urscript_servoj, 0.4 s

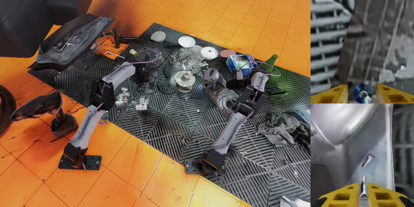R joints -34 152 136 -67 -43 -45, 503 -510 36, 46 52 -72, 35 -85 -39, 7. L joints -28 152 140 -57 -2 -37, 521 34 22, 33 -14 -93, 13 -97 19, 29. Camera -173 -49 848, 54 0 -84, 3 -100 2
servoj([-0.5935, 2.6536, 2.3804, -1.1731, -0.7582, -0.7915]) # right
rq_move(235) # right
servoj([-0.4969, 2.6540, 2.4488, -1.0014, -0.0399, -0.6526]) # left
rq_move(177) # left

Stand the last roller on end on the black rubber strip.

servoj([-0.5866, 2.6256, 2.3314, -1.1131, -0.7426, -0.7854]) # right
rq_move(254) # right
servoj([-0.4984, 2.6430, 2.4228, -0.9826, -0.0372, -0.6597]) # left
rq_move(178) # left
